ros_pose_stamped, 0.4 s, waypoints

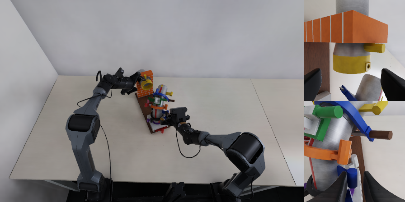R 359 -38 125, 80 39 -45, 33 -92 -21, 21. L 502 130 198, 50 -60 -63, 24 -60 76, 75. Camera -117 41 929, 57 2 -82, 3 -100 0
right_pose: {position: {x: 0.3587, y: -0.0376, z: 0.1248}, orientation: {x: -0.847, y: -0.090, z: -0.493, w: 0.176}}
right_gripper: {position: 0.0207}
left_pose: {position: {x: 0.5018, y: 0.1297, z: 0.1978}, orientation: {x: 0.874, y: 0.222, z: 0.186, w: 0.390}}
left_gripper: {position: 0.0749}

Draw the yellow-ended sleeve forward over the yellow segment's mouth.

right_pose: {position: {x: 0.3594, y: -0.0333, z: 0.1279}, orientation: {x: -0.844, y: -0.092, z: -0.496, w: 0.180}}
right_gripper: {position: 0.0024}
left_pose: {position: {x: 0.5020, y: 0.1298, z: 0.1981}, orientation: {x: 0.874, y: 0.221, z: 0.186, w: 0.390}}
left_gripper: {position: 0.0753}
